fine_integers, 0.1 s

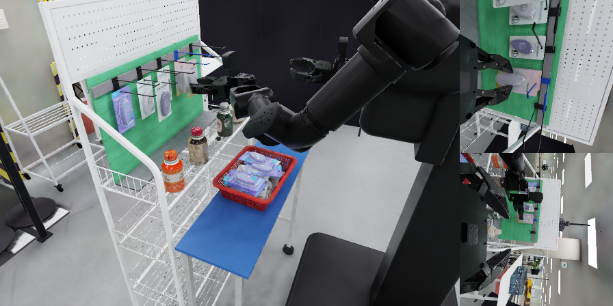R 340 -233 278, 99 15 7, 14 -99 9, 89. L 643 -78 216, 98 -18 -10, -17 -98 13, 33. Camera 50 872 618, 36 -76 -54, -91 -42 0
34032,-23297,27767,-21026,-2471,-22594,8940,64278,-7845,21591,21858,-523,19498,3280

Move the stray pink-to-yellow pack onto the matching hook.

34032,-23297,27767,-21026,-2471,-22594,8940,64809,-7900,21602,21829,-541,19507,2178
